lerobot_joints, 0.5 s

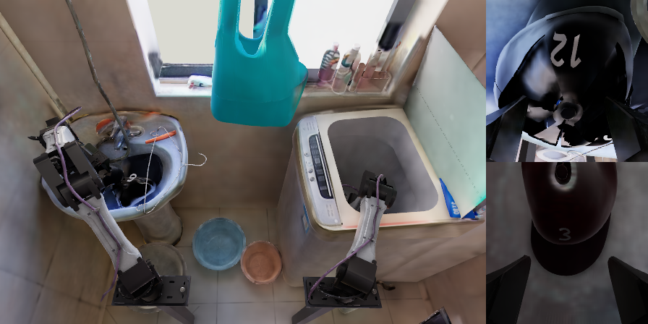R joints -25 180 83 33 -16 -29, 372 -411 426, 51 7 -86, 13 -99 0, 87. L joints 37 136 111 -56 -1 -16, 369 540 788, 10 9 -99, 80 -59 3, 87. Camera -160 24 1664, 57 -1 -82, 1 -100 1
{"right_j1.pos": -25.1, "right_j2.pos": 179.6, "right_j3.pos": 83.0, "right_j4.pos": 33.2, "right_j5.pos": -16.5, "right_j6.pos": -28.9, "right_grip.pos": 100, "left_j1.pos": 37.3, "left_j2.pos": 136.4, "left_j3.pos": 110.6, "left_j4.pos": -56.3, "left_j5.pos": -0.7, "left_j6.pos": -16.4, "left_grip.pos": 100}

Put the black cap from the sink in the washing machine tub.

{"right_j1.pos": -25.1, "right_j2.pos": 179.6, "right_j3.pos": 83.0, "right_j4.pos": 33.2, "right_j5.pos": -16.5, "right_j6.pos": -28.9, "right_grip.pos": 100, "left_j1.pos": 37.5, "left_j2.pos": 137.4, "left_j3.pos": 110.0, "left_j4.pos": -54.0, "left_j5.pos": -2.7, "left_j6.pos": -16.5, "left_grip.pos": 34}
